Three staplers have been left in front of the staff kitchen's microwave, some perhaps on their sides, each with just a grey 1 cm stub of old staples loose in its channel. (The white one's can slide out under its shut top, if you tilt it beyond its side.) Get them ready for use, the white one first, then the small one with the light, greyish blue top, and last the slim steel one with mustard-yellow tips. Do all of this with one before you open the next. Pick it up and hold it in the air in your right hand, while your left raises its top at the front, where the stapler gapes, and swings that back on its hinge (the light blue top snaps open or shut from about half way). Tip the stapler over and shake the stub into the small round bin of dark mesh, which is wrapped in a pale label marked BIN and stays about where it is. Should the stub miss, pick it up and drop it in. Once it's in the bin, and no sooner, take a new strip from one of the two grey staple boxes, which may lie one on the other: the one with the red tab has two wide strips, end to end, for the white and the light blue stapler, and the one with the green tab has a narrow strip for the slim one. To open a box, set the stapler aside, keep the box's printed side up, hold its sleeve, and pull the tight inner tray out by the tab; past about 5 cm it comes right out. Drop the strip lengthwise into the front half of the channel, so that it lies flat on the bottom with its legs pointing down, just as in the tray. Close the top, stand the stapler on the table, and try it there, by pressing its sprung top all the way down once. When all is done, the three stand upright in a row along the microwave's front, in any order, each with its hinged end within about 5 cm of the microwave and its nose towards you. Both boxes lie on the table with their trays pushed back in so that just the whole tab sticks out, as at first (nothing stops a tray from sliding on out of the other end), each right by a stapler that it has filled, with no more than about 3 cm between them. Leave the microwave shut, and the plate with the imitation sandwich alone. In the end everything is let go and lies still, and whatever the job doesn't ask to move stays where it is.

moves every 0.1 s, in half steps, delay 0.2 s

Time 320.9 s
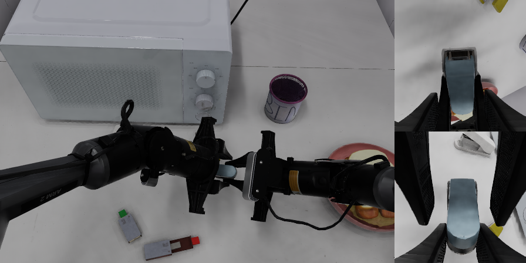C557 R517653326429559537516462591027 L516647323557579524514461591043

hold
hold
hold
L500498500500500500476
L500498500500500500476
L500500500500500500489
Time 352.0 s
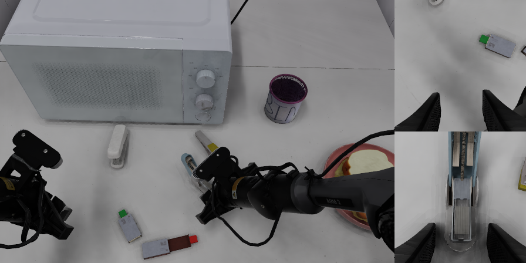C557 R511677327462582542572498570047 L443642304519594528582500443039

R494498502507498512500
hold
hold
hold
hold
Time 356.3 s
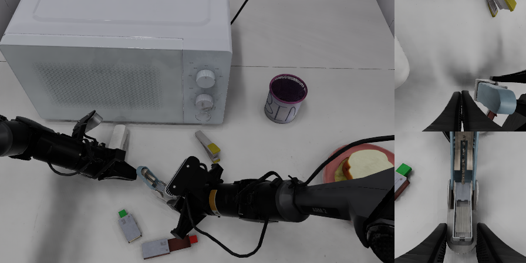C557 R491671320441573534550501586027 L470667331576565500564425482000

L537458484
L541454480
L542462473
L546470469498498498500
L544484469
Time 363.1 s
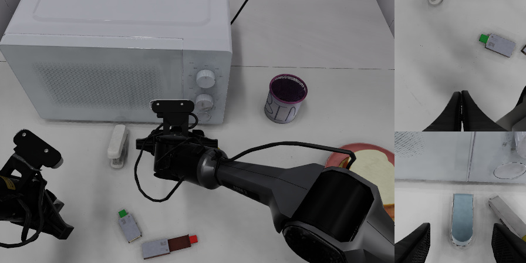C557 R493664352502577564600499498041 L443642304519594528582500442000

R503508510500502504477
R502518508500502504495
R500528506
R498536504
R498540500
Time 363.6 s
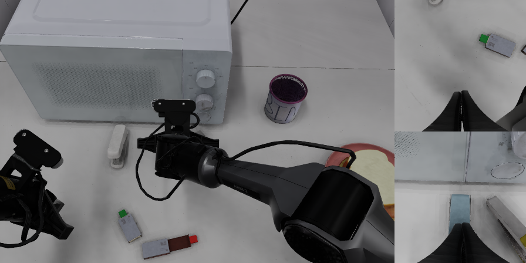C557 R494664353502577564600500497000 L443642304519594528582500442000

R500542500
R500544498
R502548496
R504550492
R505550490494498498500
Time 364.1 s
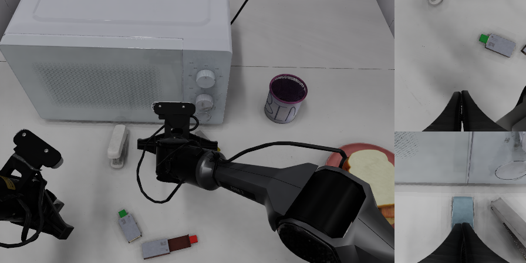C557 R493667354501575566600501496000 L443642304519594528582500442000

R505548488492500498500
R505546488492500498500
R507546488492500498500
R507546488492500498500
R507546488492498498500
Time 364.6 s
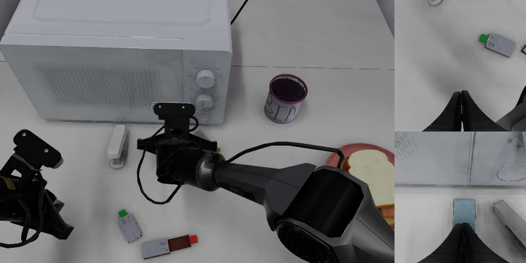C557 R493667355501574567600502496000 L443642304519594528582500442000

R507540490492498496500
R507536490494500496500
R507536488494500496500
R507536488492500496500
R507530488492500496500
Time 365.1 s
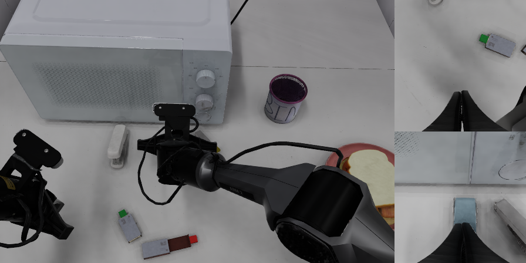C557 R493668355500574567600503497000 L443642304519594528582500442000

R507524488492500496500
R507510490494500496500
R507496490494500498500
R507478490494502498500
R506458492
R506452494
R506450498
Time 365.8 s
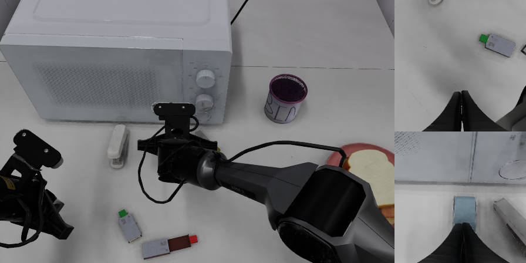C557 R493667354500576566600502498000 L443642304519594528582500442000

R500454496500498500500
R496456494502494500500
R486462465496472494500
R480470435491450487500
R471476412485428479500
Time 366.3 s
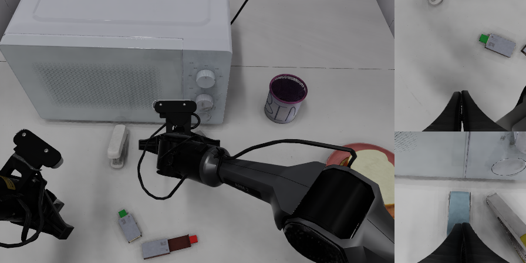C557 R495665351502579561600497501000 L443642304519594528582500442000

R462478402483414477500
R462478406481410477540
R465480412481412477540
R467482416481412477538
R469484414480410475518
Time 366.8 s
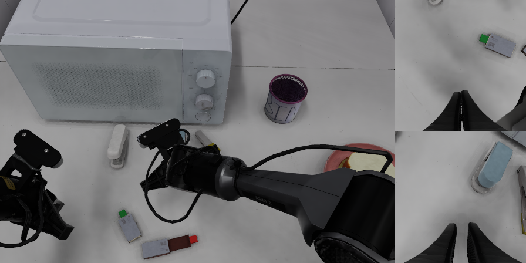C557 R492666334490588546586485549021 L443642304519594528582500442000

R473486409480408473505
R474486405478406473500
R472484401476404473500
R470488398476404473500
R472494393476412475500
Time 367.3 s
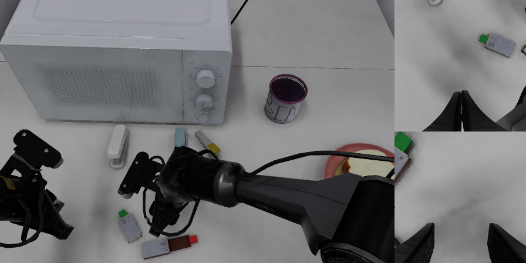C557 R488668316487597520536486592048 L443642304519594528582500442000

R476496395479420477500
R482490425485446485500
R485486453492466492500
R487482481498484500500
R488480493500494504500
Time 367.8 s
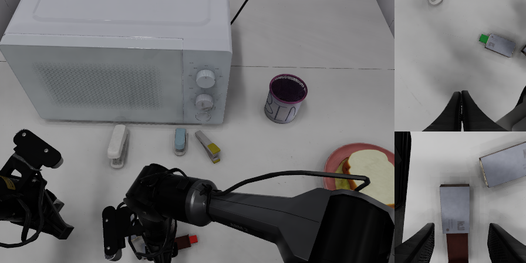C557 R484671297499600500481499598048 L443642304519594528582500442000

R488480497
R488480497
R488480497
R488480497
R490482499
R494484500
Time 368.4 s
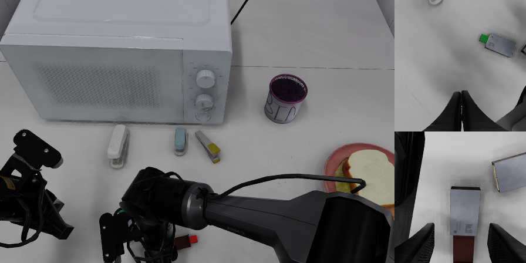C557 R483670295500600499478501597048 L443642304519594528582500442000

R496486500
R498492500
hold
hold
hold
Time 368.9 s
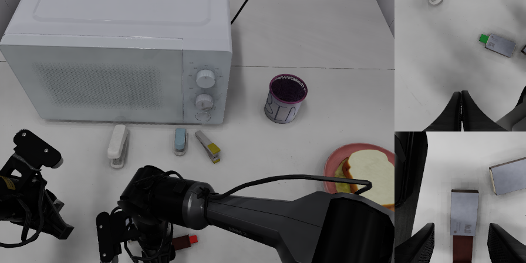C557 R482669295498600500477500597048 L443642304519594528582500442000

R500506502
R498512504
R498528506
R496542506
R498550506
R500554506
R504544504
R504534504
R504524504
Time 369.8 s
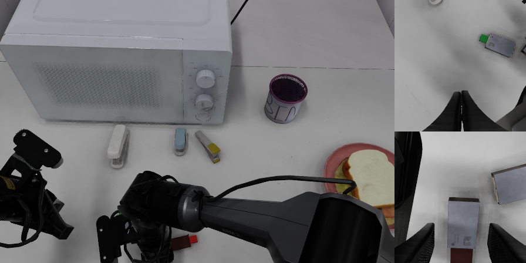C557 R481674295498600500477500597048 L443642304519594528582500442000

R504520504
R506518504
R506518504
R506514504
R504510504
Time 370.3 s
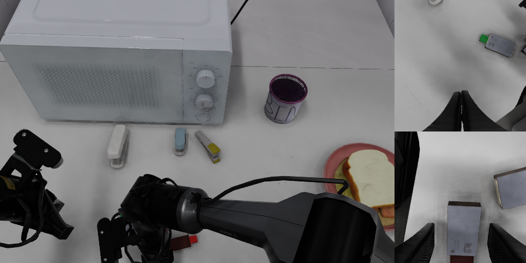C557 R481676295498600500477500597048 L443642304519594528582500442000

R502504502500500498474
R502500500500500498474
R500500500500500500487
R500498500500500500493
R500498500500500500493
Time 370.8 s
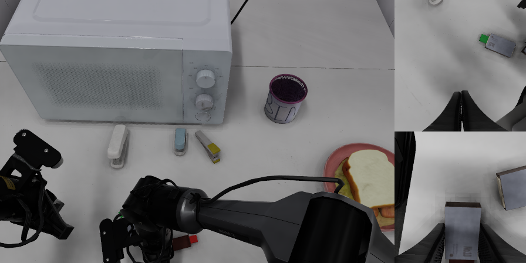C557 R482677296499600499477500597030 L443642304519594528582500442000

R500498500500500500493
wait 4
R500488500
R500480500
R512468501500506500490
R522456501500512500490
R548466501500528500490
R570484498500542500504
R566504498500540500500
R546514501500534502490
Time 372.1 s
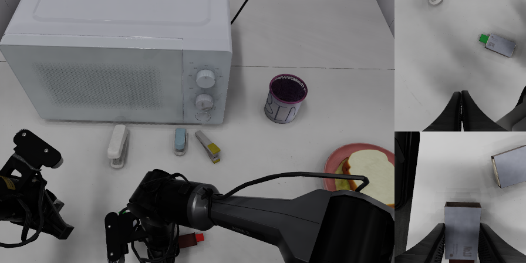C557 R489672295500600499488501599030 L443642304519594528582500442000

R520520503502520504490
R506522504502510504504
R498518504
R496516504502502502490
R500514502
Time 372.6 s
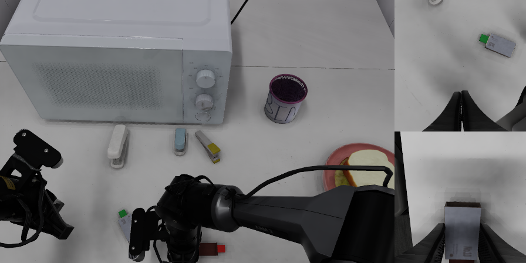C557 R495676295499600499502501600030 L443642304519594528582500442000

R502510500500502500504
R502506500
R502506502500502500490
R500504502
R500504500500502500504
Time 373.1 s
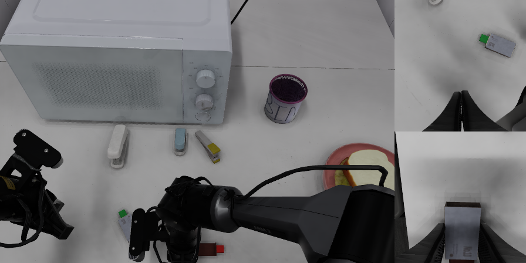C557 R495677295499600499502501600030 L443642304519594528582500442000

R500504500500502500516
R500502500500500500515
R500502500500500500509
hold
hold
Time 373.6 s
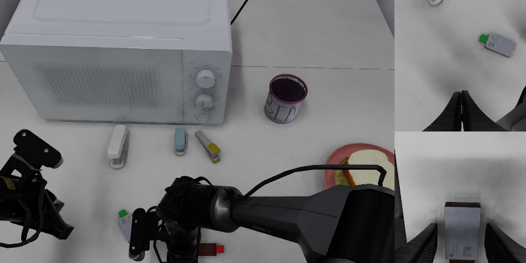C557 R495677295499600499503501600043 L443642304519594528582500442000

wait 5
R500490500 L508502500508510506540
R500480500 L518504499517520509540
R502462500 L538510496535540516538
R500442500 L552516491551554521518
R512442503514496503500 L564524490561566516505
R526452506526490506500 L570530494565572512500
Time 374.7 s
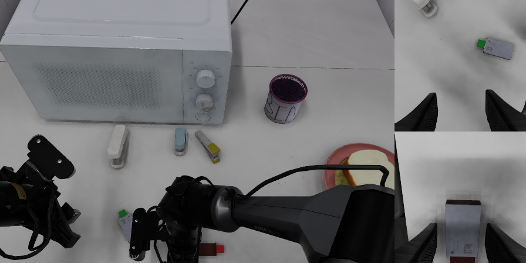C557 R495676295499600499503501600044 L447644304518591536572513432047

R553468511545480519500 L582540493556576501500
R567478512558470533500 L593548488546576491500
R569482510553468551500 L584542495527560486500
R537482508532478540500 L571544482503550482500
R532480506523480547500 L578558467480552475500
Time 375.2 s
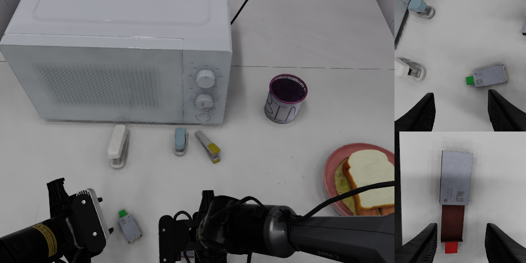C557 R507670296488597522494477597044 L462652303538574555532545417049

R536482506507488556491 L587576455454554463500
R550490499494492566491 L595582454439556454500
R535498490470498570495 L584562463439544454500
R517502481450498571500 L568548470448536461500
R499508480446496561500 L539526478467522476500
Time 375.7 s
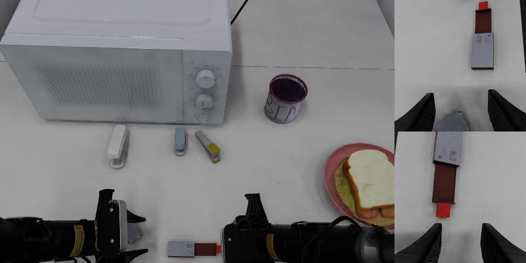C557 R519669298453584529498466594035 L479667298568570520507520402049

R489514481445492549500 L519512485483512487500
R487506489466492530500 L506502492494506494500
R490498499485496517500 L502498496
R492494500496498508500 L502498496
R494494504 L502498496
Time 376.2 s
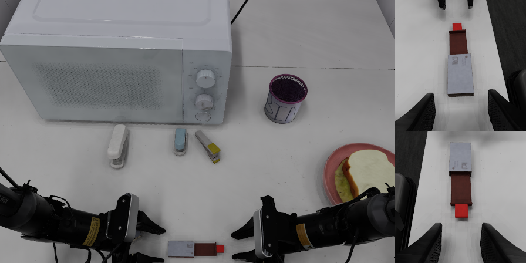C557 R520672295427568503504500600035 L486672295578562498497501400049

R494496506 L500498496
R496496506
R496496506
R498498504
hold
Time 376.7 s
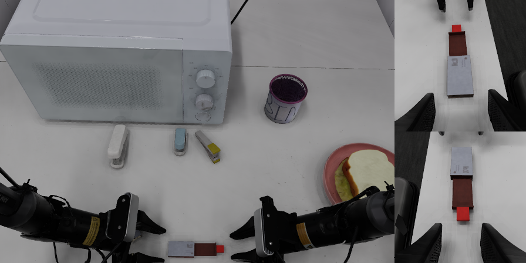C557 R520672295425566502504501600035 L486672295579561497496501400049

hold
hold
R496502500500498500500 L506504500
R492504500 L510508499500498500500
R482510499502496500500 L520516501500496500500
R476516497502494498500 L530522502500494498500
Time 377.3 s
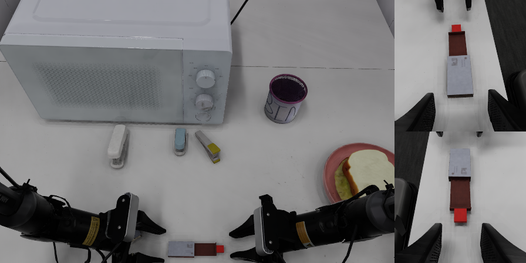C557 R520672296425566502503501600035 L486672295579561497496500400049

R472520500 L532522504500494498500
R472522502 L532520506502494498500
R480520501 L525512511
R486518501 L519508511
R492514502 L511502511
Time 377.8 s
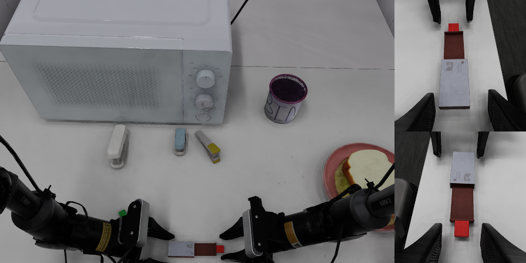C557 R515675295424565500500500600035 L490676294579561498499498400049

R498510502 L509500510
R500506502 L506498508
R502506500 L506498508
R502506500 L506498508
R502506500 L506498508
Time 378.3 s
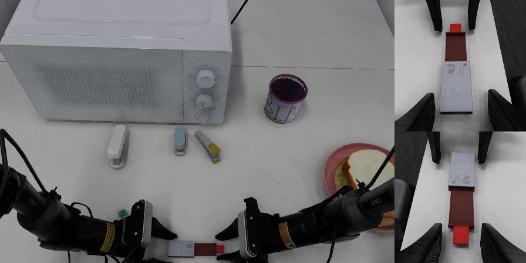C557 R513676295424565500500500600035 L492677294579561499500498400049

R502504500500500498471 L504500508502498500473
R500502500500500500471 L502500504502498500473
R500502500500500500485 L502500502500500500487
R500502500500500500494 L500500500500500500493
R500502498500500500494 L500500500500500500493
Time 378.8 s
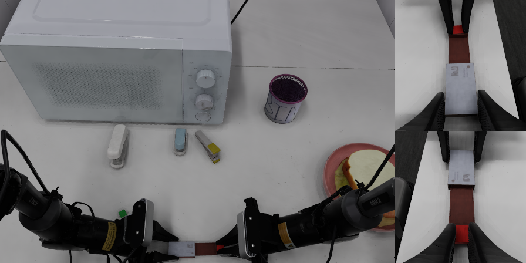C557 R513676295425566500500500600012 L492677295579561500500500400030

R500500498498500500494 L500500500500500502493
hold
hold
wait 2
R496500500
R492500500
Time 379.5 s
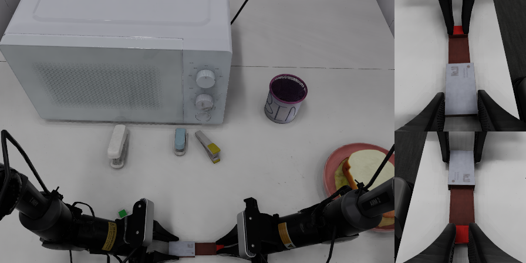C557 R513677296425566500501500600012 L492677295579561500500500400030

R482500501
R474500500
R470500500
R468500502
R468498502
